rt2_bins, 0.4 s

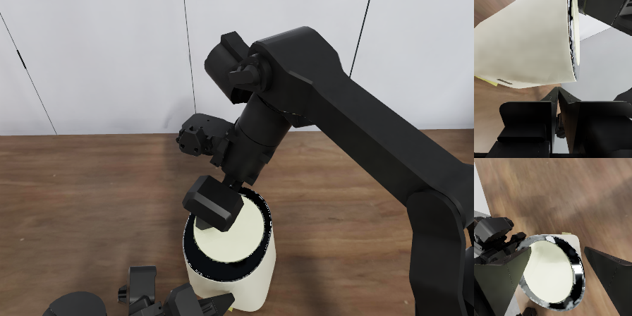R 304 -41 207, 4 40 -91, 85 -49 -18, 86. L 186 -36 147, 38 -91 -18, -27 -29 92, 0. Camera -14 -19 599, 71 -12 -69, -16 -99 0

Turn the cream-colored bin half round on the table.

0 122 129 125 126 129 132 1 133 126 129 128 128 130 255
